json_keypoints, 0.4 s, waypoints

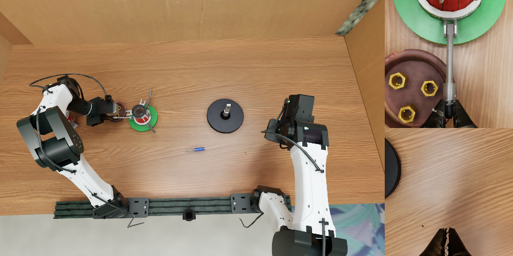R 223 -304 174, 31 -10 -95, -34 -94 -1, 0. L 352 312 47, 3 -46 -89, -100 -9 1, 9. Camera 4 -19 907, 32 0 -95, -3 -100 -1
{"right": {"points": [185.8, -291.5, 287.3, 226.0, -294.7, 173.8, 219.2, -313.5, 173.7]}, "left": {"points": [348.5, 367.1, 153.6, 337.3, 311.2, 47.0, 366.4, 313.7, 46.7]}}

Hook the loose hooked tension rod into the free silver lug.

{"right": {"points": [185.8, -291.3, 287.2, 226.0, -294.6, 173.8, 219.2, -313.4, 173.7]}, "left": {"points": [347.5, 332.8, 176.3, 336.5, 304.7, 59.7, 356.4, 306.7, 59.0]}}
